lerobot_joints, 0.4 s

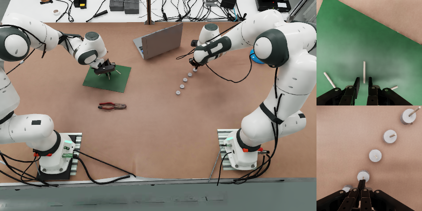R joints 10 24 11 -127 -8 150 28, 516 -327 46, 0 0 -100, -1 -100 0, 3. L joints 6 32 -28 -126 33 152 116, 496 286 16, 0 -1 -100, -24 97 0, 22. Camera -222 -25 1076, 40 -3 -91, -3 -100 2
{"right_j1.pos": 9.6, "right_j2.pos": 23.9, "right_j3.pos": 11.4, "right_j4.pos": -126.5, "right_j5.pos": -7.8, "right_j6.pos": 150.4, "right_j7.pos": 27.8, "right_grip.pos": 3, "left_j1.pos": 6.4, "left_j2.pos": 31.6, "left_j3.pos": -28.4, "left_j4.pos": -125.6, "left_j5.pos": 32.8, "left_j6.pos": 151.9, "left_j7.pos": 116.2, "left_grip.pos": 24}

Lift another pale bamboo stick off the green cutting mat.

{"right_j1.pos": 9.7, "right_j2.pos": 24.8, "right_j3.pos": 11.2, "right_j4.pos": -126.4, "right_j5.pos": -8.0, "right_j6.pos": 151.1, "right_j7.pos": 28.0, "right_grip.pos": 0, "left_j1.pos": 6.4, "left_j2.pos": 31.6, "left_j3.pos": -28.4, "left_j4.pos": -125.6, "left_j5.pos": 32.8, "left_j6.pos": 151.9, "left_j7.pos": 116.2, "left_grip.pos": 23}
